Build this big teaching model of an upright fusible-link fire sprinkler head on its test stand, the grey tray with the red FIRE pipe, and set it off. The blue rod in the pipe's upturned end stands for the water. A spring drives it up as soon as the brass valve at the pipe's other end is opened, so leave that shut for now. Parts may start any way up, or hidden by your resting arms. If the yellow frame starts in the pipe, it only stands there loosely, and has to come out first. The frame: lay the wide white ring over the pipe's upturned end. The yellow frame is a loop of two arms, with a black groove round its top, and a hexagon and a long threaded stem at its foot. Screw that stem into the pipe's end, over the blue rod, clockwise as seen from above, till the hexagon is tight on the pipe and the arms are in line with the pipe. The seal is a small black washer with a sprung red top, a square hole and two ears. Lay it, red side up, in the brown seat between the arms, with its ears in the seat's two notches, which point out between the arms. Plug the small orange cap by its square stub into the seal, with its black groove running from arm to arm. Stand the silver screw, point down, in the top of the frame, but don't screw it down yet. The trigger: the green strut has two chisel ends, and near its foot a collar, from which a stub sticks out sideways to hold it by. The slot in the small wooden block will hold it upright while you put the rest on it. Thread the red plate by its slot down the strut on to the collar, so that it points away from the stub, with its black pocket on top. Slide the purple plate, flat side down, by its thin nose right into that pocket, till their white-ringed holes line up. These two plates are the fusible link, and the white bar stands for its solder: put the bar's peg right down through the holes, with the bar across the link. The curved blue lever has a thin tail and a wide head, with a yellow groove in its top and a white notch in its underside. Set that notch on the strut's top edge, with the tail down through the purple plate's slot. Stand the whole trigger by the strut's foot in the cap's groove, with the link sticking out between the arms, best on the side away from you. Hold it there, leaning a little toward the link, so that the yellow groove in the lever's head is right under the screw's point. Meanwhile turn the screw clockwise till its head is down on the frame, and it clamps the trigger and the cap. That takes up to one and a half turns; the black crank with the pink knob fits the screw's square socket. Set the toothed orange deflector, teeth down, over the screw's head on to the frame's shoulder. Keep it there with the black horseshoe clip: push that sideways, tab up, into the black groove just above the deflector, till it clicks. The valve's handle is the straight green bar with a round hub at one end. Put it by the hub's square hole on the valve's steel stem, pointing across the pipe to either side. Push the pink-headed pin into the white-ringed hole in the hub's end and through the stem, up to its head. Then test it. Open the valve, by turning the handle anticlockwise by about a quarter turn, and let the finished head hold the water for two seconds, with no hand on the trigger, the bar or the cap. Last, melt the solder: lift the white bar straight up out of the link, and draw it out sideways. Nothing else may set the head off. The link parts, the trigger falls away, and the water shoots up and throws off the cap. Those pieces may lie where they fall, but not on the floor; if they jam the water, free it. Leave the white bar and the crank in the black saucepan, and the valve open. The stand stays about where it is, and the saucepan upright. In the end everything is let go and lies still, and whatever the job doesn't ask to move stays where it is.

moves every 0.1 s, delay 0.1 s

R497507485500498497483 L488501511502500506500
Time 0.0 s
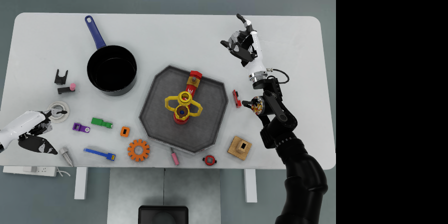C576 R541696362434441546545518587098e584684252 L422708286589544484516504599093e377638210

R494513470500496494482 L477502521504501512500
R494522456500495491471 L470501531506501517500
R493525448500495489478 L467502534506502519500
R492528444500494489468 L471501531506502517500
R492527443500493489477 L476500527505501514500
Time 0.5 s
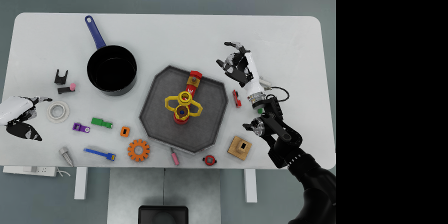C576 R536705340421451538538510592043e595684243 L406710298572568486517501599093e377638215

R492528443500494489486 L482500521504501511500
R492527444500494489494e519502470 L486500517503501508500
R492526447499494490500e515503471 L494499510502501504500
R494525450499495491500 L499499504
R494521458500496492500 L501499501
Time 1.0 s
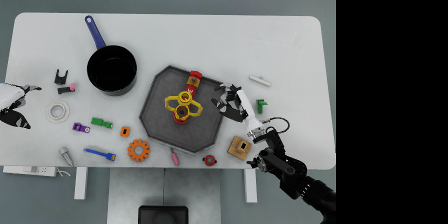C576 R531718312409467527528502596027e604685231 L399710304563577488518500598093e378638219

R495517466500497493500
R489515483500498496500
R484515496e491519495
R487508501e493517495
R496504499
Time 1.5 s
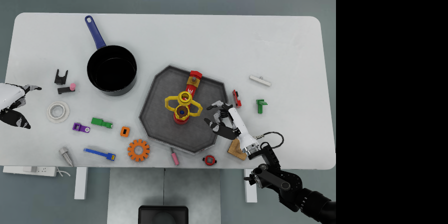C576 R526724304407473524525499597027e605687227 L399710304563577488518500598093e378638219

hold
hold
hold
R494505503
R487509506
R486508505
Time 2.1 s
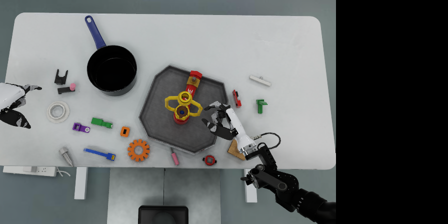C576 R524727305407473524525500597027e603690227 L399710304563577488518500598093e378638219

R490505503
R495503501e497507496
R498501501e499505495
hold
hold
